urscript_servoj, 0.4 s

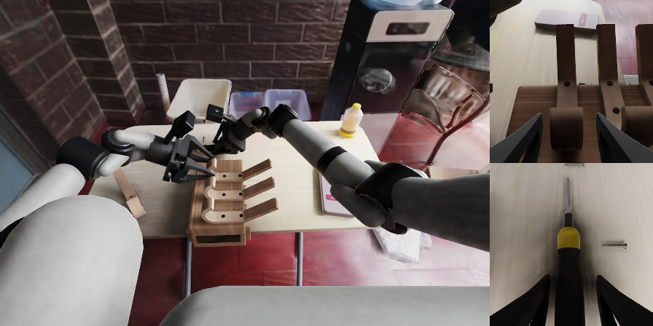R joints -31 -6 -29 -63 -21 15 -62, 608 149 15, 7 75 -66, 100 0 10, 40. L joints 9 60 10 -129 31 15 -76, 442 140 100, 2 -89 -47, -100 -2 1, 46. Torso joints 241. Base. Camera 65 58 497, 70 1 -71, 0 -100 -1
servoj([-0.5451, -0.1082, -0.5026, -1.0951, -0.3617, 0.2574, -1.0858]) # right
rq_move(140) # right
servoj([0.1530, 1.0546, 0.1823, -2.2480, 0.5350, 0.2660, -1.3229]) # left
rq_move(125) # left
set_torso([0.241])
set_base([0.000, 0.000, 0.0000])

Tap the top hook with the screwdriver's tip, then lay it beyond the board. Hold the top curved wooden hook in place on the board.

servoj([-0.5429, -0.1104, -0.5026, -1.0956, -0.3651, 0.2567, -1.0863]) # right
rq_move(240) # right
servoj([0.1527, 1.0530, 0.1823, -2.2468, 0.5350, 0.2657, -1.3229]) # left
rq_move(213) # left
set_base([0.000, 0.000, 0.0004])
